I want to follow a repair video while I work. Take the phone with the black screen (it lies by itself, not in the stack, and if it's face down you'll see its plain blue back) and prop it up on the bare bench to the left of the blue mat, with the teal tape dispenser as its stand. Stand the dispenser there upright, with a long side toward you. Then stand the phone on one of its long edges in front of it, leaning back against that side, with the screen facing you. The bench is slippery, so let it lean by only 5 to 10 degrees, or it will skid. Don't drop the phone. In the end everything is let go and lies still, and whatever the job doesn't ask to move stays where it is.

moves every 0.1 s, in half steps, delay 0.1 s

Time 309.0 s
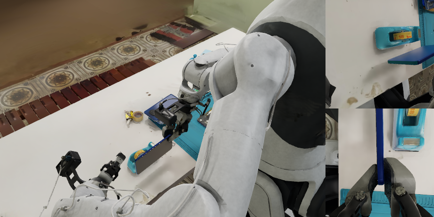C544 R504683397460579454431508572007e598629466 L460677367508556583564433539120e513596288

R495520503495504496493
R493522509
R493524509498504496493
R493520505
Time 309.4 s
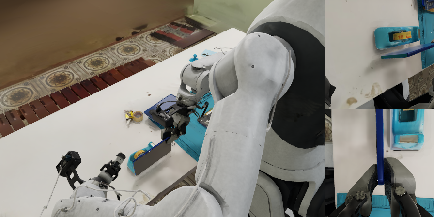C544 R503687398460579453434511574007e598631464 L460677367508555583563433539120e513597288

R495516503497504498493
R496514505
R496516505
R498516503
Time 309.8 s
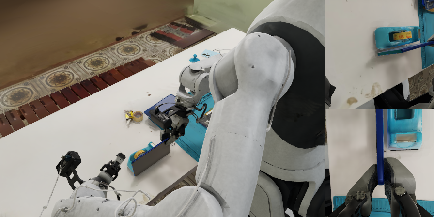C544 R502690399460578452435513575007e598632463 L460677367508556583564433539120e514597288

R499514502 Le510510500
R500510500 Le510510500
R502510501
R502510501
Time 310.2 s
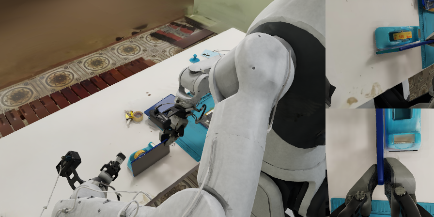C544 R501690399460578452435513575007e598632462 L460677367508556583563433539120e515598288

R502510501
R503510502
R503508505
R503508505
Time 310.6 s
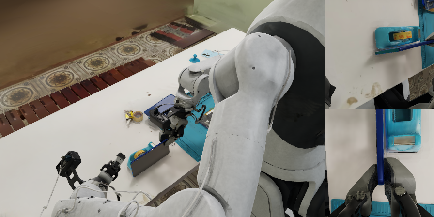C544 R501690399460578452435513575007e598632462 L460677367508556583563433539120e515598288

R505510504
R505508504
R503508505
R503508505
R505508504
R505508504
R500502503
R498496503498498499493
R494496508
R490498513
R491498511
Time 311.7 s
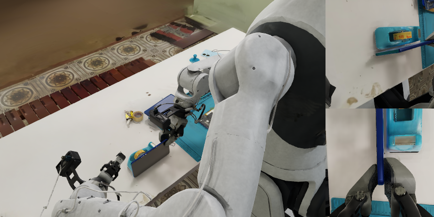C544 R501690399461578451434514574007e597632462 L460677367508556583563433539120e515598288

R494500508
R496500505
R496500505
R496500505
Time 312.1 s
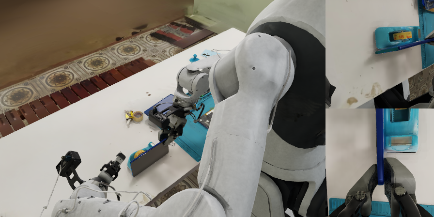C544 R500690400461578451434514574007e597632462 L460677367508556583563433539120e515598288

R496500505
R498500503
R499500504
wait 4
R499500502500502500527
R500500500500502500527
R501498496500500500520
R501496493
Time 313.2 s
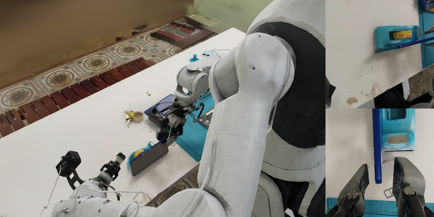C544 R500691401460578452435513575031e597632462 L460677367508556583564433539120e515598288

R501496493
R501496493
R499496494
R511472509499498502511
R524450524500498500511
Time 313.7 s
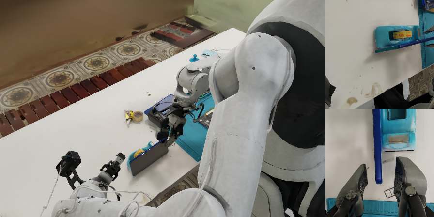C544 R501690401461578451435514575035e598631463 L460677367508556583564433539120e515598288

R525442540500500500528
R523442539499500502523
R518452532500502503527
R515460527502500501516
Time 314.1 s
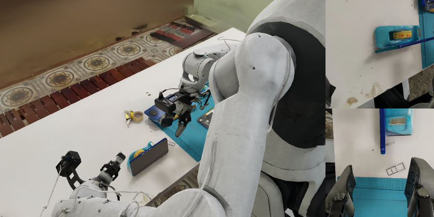C544 R506680407461578451435514575067e602630469 L460677367508556583564433539120e515598288

R509478515500500500509
R499490507
hold
hold
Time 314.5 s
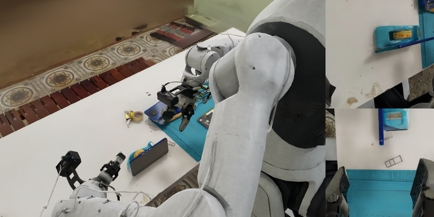C544 R507676409461578451435514575080e604629472 L460677367508556583564433539120e515598288

hold
hold
hold
hold
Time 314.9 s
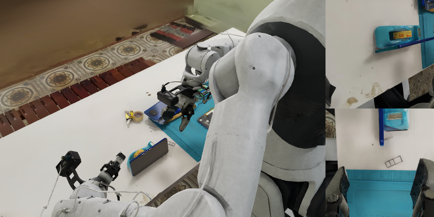C544 R507676409461578451435514575080e604629472 L460677367508556583564433539120e515598288

hold
hold
hold
hold
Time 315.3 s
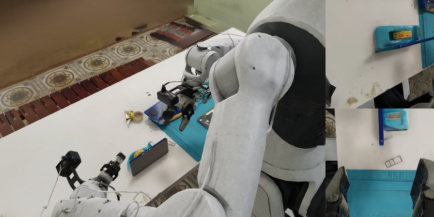C544 R507676409461578451435514575080e604629472 L460677367508556583564433539120e515598288

hold
hold
hold
hold
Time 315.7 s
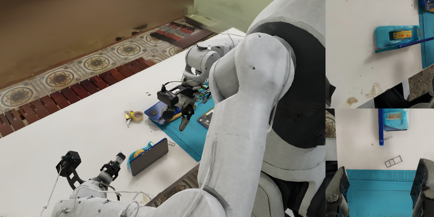C544 R507676409461578451435514575080e604629472 L460677367508556583564433539120e515598288

done
